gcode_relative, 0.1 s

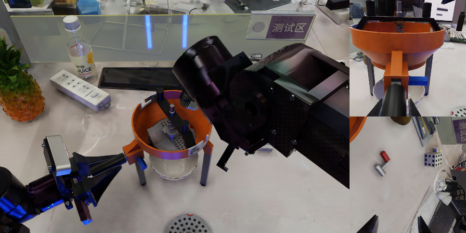R 380 -160 248, 65 -34 -68, 52 -47 72, 35. L 363 86 126, 47 -88 4, -88 -47 -1, 20. Camera 71 -26 604, 65 -1 -76, -1 -100 0

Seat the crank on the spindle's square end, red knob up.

T1 G91 G1 X2.9 Y-13.4 Z-2.6 A-0.6 B1.4 C0.6 S39.5
T2 G91 G1 X0.0 Y0.0 Z0.0 A0.0 B0.0 C0.0 S0.0
